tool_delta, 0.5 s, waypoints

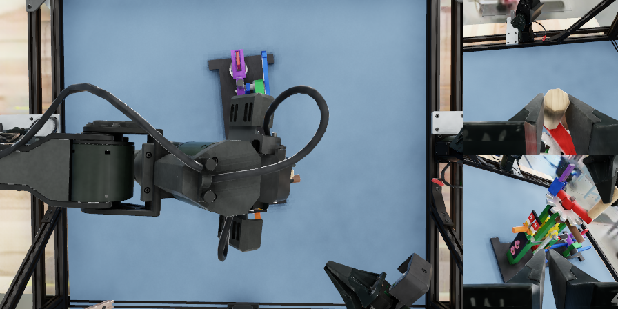R 141 449 -184, -73 40 55, 33 -49 80, 3. L 62 416 -34, 78 62 -8, -10 0 -99, 17. Camera 697, -3 100 -2, 100 3 0

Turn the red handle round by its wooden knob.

R500500500500500500499 L499498499499500501515
